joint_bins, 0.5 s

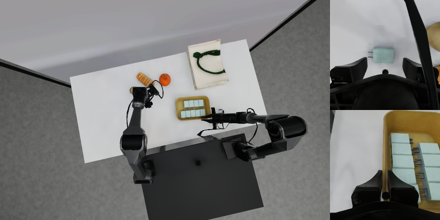R joints -5 121 -26 99 51 -3, 232 -128 63, 12 78 -61, 99 -12 5, 8. L joints -12 135 -99 4 60 59, 440 232 63, -1 5 -100, 95 31 1, 71. Camera 291 124 895, 6 -1 -100, -20 -98 -1

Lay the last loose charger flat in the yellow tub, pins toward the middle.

128 128 128 128 128 128 5 128 134 130 128 120 127 185
